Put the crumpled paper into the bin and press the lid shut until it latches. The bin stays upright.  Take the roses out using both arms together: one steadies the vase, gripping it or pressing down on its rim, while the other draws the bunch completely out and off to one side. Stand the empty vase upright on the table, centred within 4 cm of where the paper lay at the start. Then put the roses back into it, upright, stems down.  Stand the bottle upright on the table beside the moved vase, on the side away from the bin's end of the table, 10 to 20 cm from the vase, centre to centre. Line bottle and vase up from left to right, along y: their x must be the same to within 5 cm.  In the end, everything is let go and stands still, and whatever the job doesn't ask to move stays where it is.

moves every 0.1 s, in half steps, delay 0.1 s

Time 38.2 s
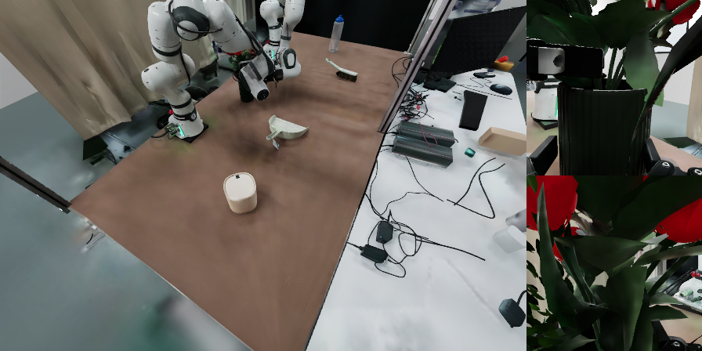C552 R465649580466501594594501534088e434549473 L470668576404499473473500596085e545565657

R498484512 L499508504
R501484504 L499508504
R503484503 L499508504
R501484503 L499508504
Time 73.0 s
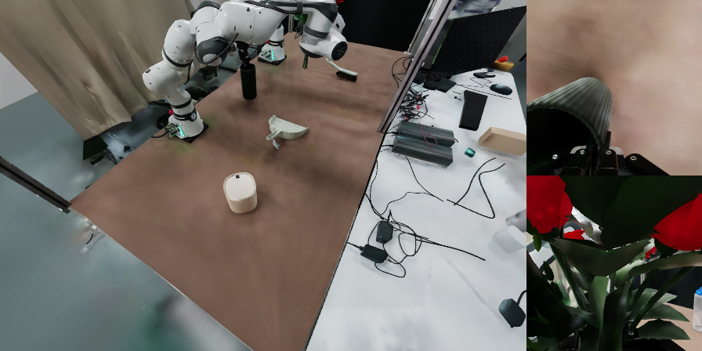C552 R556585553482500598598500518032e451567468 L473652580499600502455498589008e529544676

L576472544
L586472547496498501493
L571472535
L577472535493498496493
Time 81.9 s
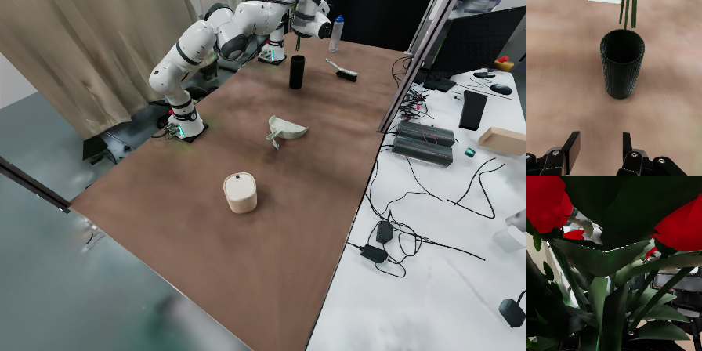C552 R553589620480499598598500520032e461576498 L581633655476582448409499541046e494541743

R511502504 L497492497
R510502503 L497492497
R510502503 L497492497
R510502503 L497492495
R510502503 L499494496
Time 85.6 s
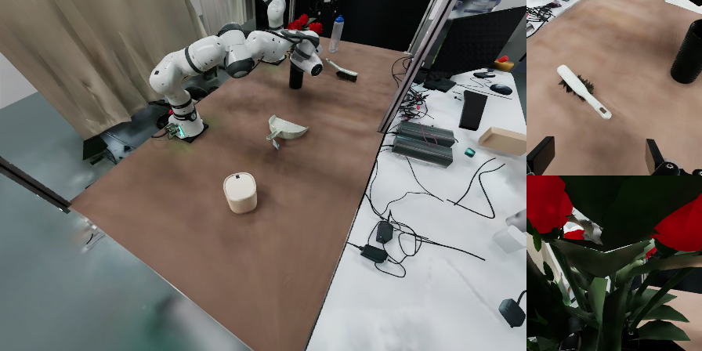C552 R554637620483499599598504517032e467595498 L614626696507576435400503492089e494539735

R500546500501498492490 L535512574504482501500
R500538500501498492490 L529514579504480501500
R500530500499498491490 L525516584504480501500
R500528500499498491490 L525518598502476501500
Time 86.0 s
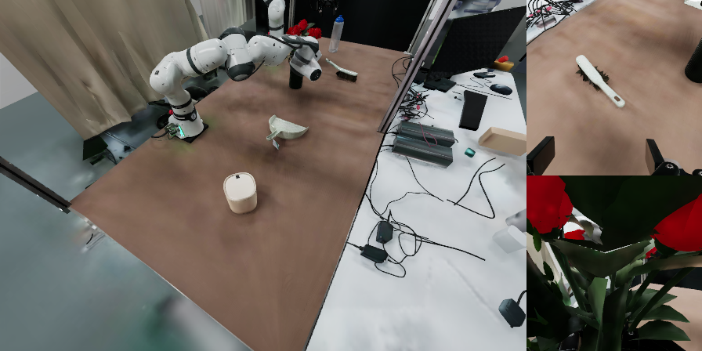C552 R555642620483499599599503517032e468599499 L618626707514575435402503481089e494538735

R499522502498496493490 L519516578502482501500
R497524501498496493490 L518518581502480501500
R497528501500496494490 L517520585504480501500
R496530499500496494490 L519522598504476501500
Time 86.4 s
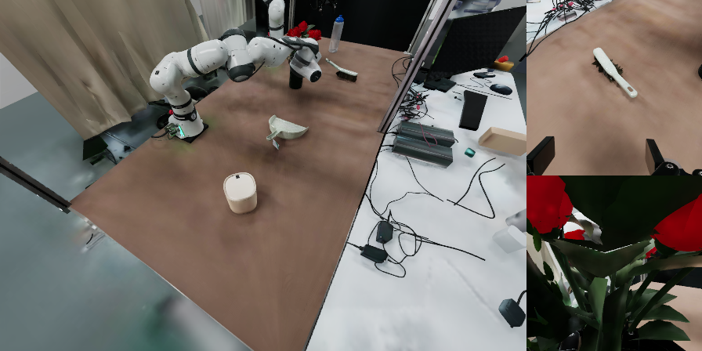C552 R555645620483500599599503517032e468600499 L620626719522573435404503471089e494538734

R496526499500496494490 L515522578503482503500
R496518499501496492490 L520524580503482503500
R496512499501496492490 L525526584503480503500
R496508499501496492490 L532528596501476503500
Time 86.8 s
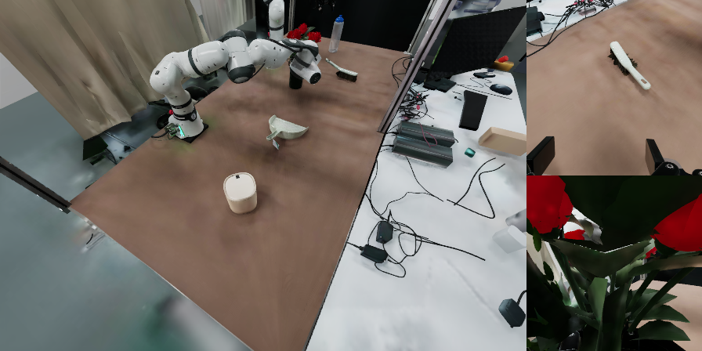C552 R555647620484500599599503516032e469601500 L622627730528572437408502461089e495538734

R494508498500496494490 L526526576503482503500
R494508500500496494490 L534528576501480503500
R492506499500496494490 L542530577499478502500
R492506499500496494490 L551532588499474502500
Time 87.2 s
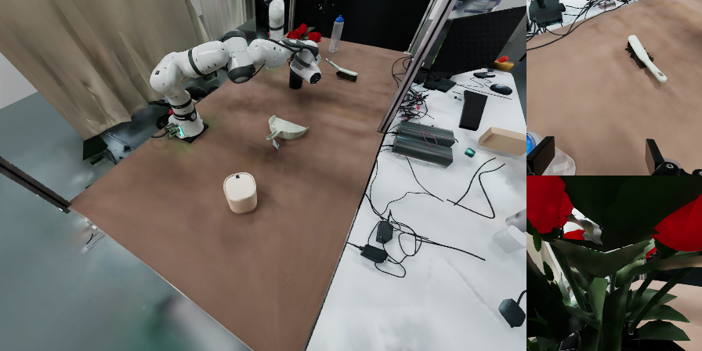C552 R555647620484500599599502516032e469602500 L625628741535572440412502452089e500537734

R494506498499496496490 L540530570499480502500
R494506498501496496540 L549532568501480503500
R494504498501496496540 L558534569501480503500
R494504498501496496540 L568538577499476502500
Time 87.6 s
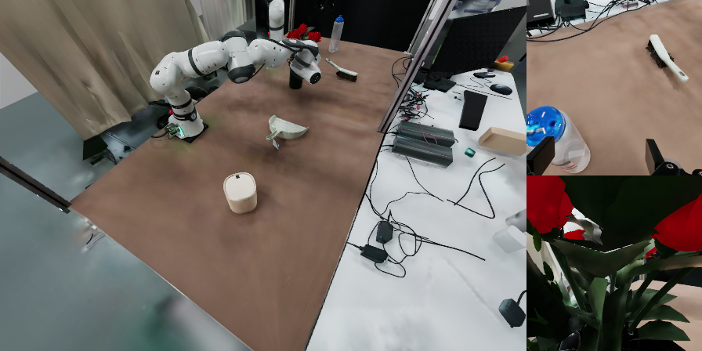C552 R555647620484500599599502516040e469602500 L630631751541570442418501442089e507535735

R492506498501496496540 L554536560501482503500
R492506498501496496540 L555538558503482503500
R492506498501496496532 L558538554503482503500
R492506498501496496523 L547532543503486503500
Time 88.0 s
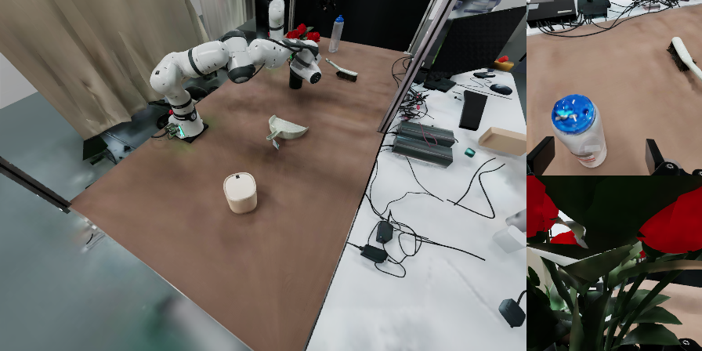C552 R555647620484500599599502516074e469602500 L637633759547569445424500435089e515533736

R492506498501496496514 L532528531503492503500
R497506472501496496505 L521522519505496504500
R503508446 L515516513
R509506419 L510512509
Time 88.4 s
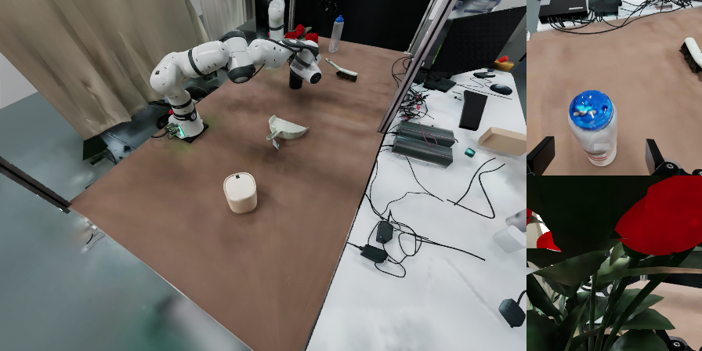C552 R555648619483500599599500517089e469602499 L640635761548570447426500433089e521533736

R513502401 L508512509
R509500400 L506512506
R507498401 L506514506
R502498404 L506514506
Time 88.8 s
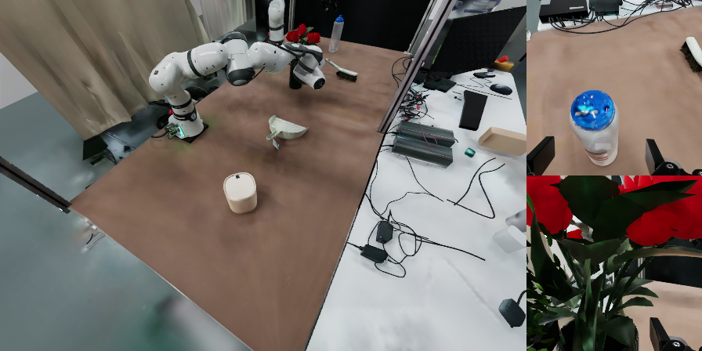C552 R559648605483499599599500517088e469602493 L641635762548570447426500433089e521533736

R497498411 L506514506
R496498415 L506514506
R494498420 L506514506
R493498430 L506512506
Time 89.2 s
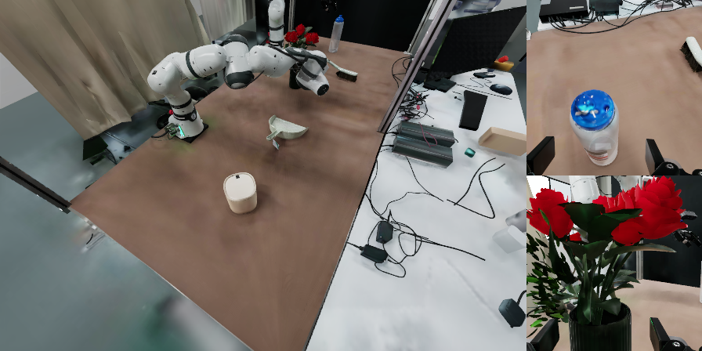C552 R562648592483498599599500517088e469602487 L641636762548570447426500433089e521533736

R492498441 L505508504
R491496455 L503504503
R491496463
R489496469
